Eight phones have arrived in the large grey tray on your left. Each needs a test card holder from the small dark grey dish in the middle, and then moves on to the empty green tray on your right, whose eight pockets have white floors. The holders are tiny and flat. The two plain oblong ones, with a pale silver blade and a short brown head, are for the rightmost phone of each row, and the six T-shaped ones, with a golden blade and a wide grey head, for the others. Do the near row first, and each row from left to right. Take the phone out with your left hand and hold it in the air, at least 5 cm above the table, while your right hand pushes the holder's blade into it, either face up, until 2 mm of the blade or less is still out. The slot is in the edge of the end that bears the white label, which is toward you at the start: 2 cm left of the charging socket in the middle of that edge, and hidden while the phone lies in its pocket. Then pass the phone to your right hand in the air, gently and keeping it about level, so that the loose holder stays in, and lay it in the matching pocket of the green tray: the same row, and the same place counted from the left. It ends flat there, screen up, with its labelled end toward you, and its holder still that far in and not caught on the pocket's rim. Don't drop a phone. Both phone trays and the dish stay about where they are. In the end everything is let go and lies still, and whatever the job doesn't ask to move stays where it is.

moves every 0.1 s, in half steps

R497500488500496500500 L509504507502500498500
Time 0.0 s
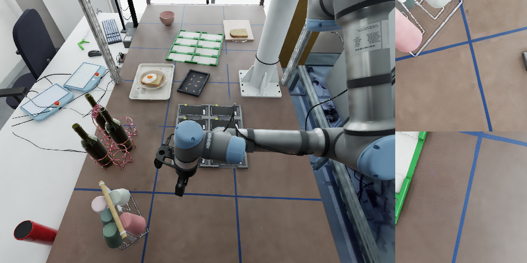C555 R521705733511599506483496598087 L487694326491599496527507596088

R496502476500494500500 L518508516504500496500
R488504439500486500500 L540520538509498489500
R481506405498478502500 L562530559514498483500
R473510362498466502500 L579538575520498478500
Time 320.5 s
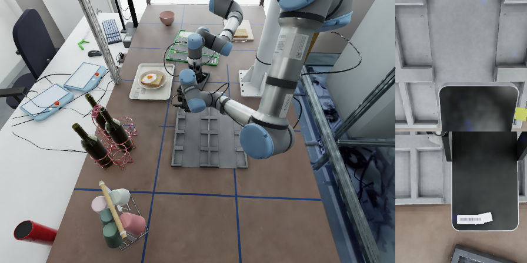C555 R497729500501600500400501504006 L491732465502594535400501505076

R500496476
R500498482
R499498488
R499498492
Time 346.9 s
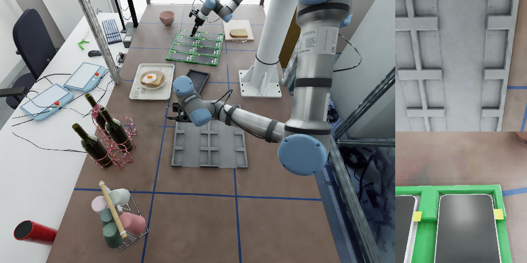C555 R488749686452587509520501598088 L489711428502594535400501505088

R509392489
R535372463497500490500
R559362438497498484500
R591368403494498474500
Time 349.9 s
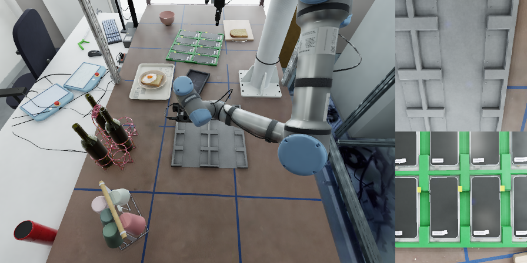C555 R538700634499600499520501598088 L489711428502594535400501505088

hold
hold
hold
hold
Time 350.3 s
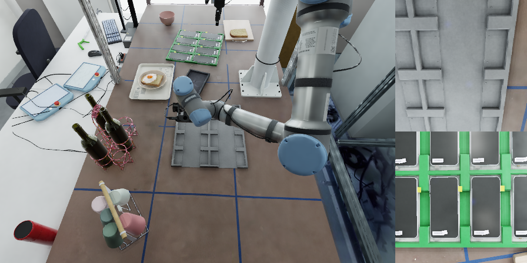C555 R538700634499600499520501598088 L489711428502594535400501505088

hold
hold
hold
hold
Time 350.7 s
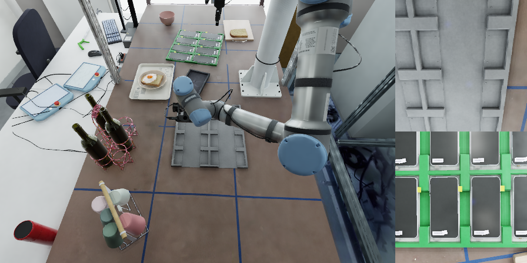C555 R538700634499600499520501598088 L489711428502594535400501505088

done
